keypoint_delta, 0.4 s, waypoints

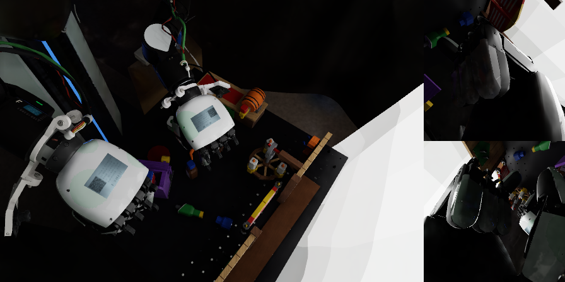R -139 452 139, 22 91 34, -83 -1 56, 21, tips 38 96 69, 40 49 74, 24 75 5, 40 72 -8, 55 71 -20. L -32 573 281, -28 92 -27, 62 -4 -78, 31, tips 17 -101 81, 17 -43 83, 14 -73 18, 31 -74 7, 48 -74 -3. Camera 665, 0 88 48, 100 0 0

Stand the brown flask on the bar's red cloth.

R449497440512497497502498506t500500500i500501500 L488530485503506507497502518t500500500i500499500m500500500
